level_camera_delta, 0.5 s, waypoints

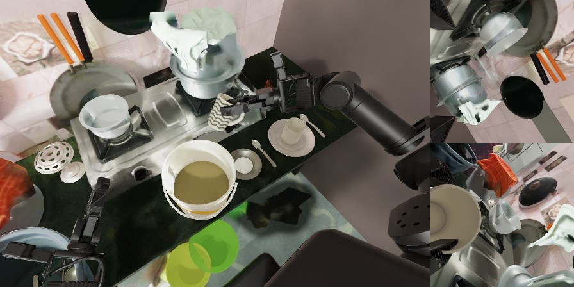R 25 527 471, -96 27 -2, 13 53 84, 70. L -287 520 226, 2 -3 100, 53 -84 -4, 108. Camera 819, 0 84 54, 100 0 0

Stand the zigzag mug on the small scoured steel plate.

R575615475544462473459 L452536408476489559499
